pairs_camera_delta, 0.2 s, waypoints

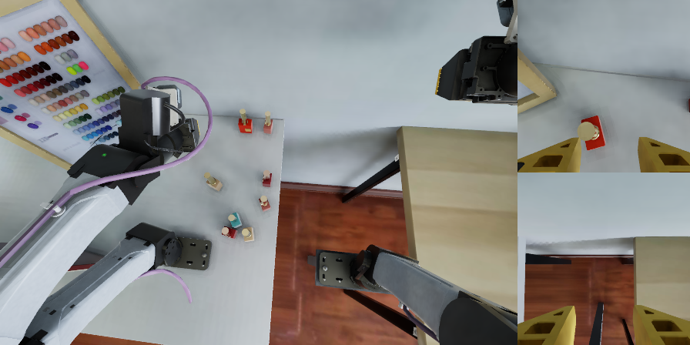R 294 -127 336, 8 -18 98, 100 7 -7, 34. L -181 -108 549, 1 -45 89, 100 -5 -3, 33. Camera 606, -6 -31 -95

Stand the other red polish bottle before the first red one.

R: position x=+0 y=+0 z=+0 grip=+1 | L: position x=-6 y=-2 z=-3 rotation rx=+0.7 ry=+0.2 rz=+0.8 grip=+1
